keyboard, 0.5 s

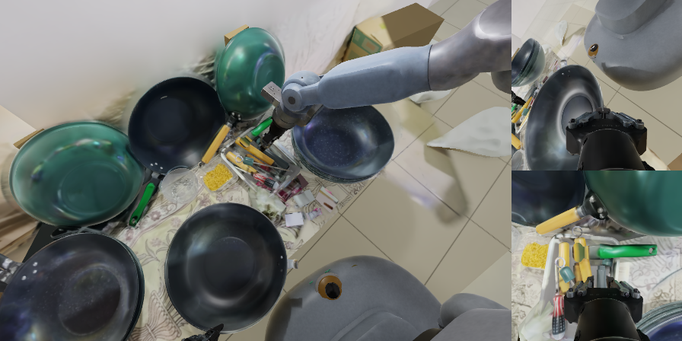R 37 712 414, -25 97 5, 65 13 75, 28. L -79 673 -105, 49 75 45, -5 54 -84, 3. Camera 746, 1 91 42, 100 -1 0

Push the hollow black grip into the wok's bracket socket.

R> f11 L> x3
